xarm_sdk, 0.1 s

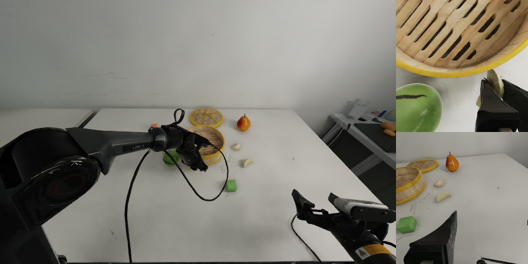R 171 -313 138, 92 -7 -38, -9 -99 -5, 100. L 336 35 45, 20 -17 -97, -63 -78 0, 19. Camera 19 32 529, 74 -2 -68, -1 -100 2
right.set_servo_cartesian([171.3, -312.6, 137.6, -172.8, -67.4, -12.1])
right.set_gripper_position(850)
left.set_servo_cartesian([336.3, 35.4, 44.8, 179.7, -15.2, -39.0])
left.set_gripper_position(164)

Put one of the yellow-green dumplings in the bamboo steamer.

left.set_servo_cartesian([346.5, 36.2, 109.4, 178.9, -13.8, -35.3])
left.set_gripper_position(3)
